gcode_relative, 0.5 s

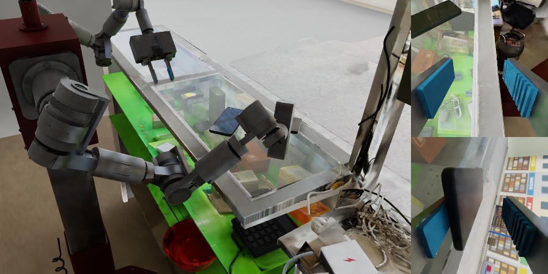R 600 -273 296, 65 65 -39, 28 27 92, 48. L 367 114 339, 0 -74 -67, -100 1 0, 50. Camera -28 -1008 841, 38 76 -53, 90 -44 0

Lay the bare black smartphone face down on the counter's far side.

T1 G91 G1 X0.5 Y-0.5 Z-5.7 A-2.7 B3.1 C0.0 S73.6
T2 G91 G1 X0.0 Y0.0 Z0.0 A0.0 B0.0 C0.0 S49.7
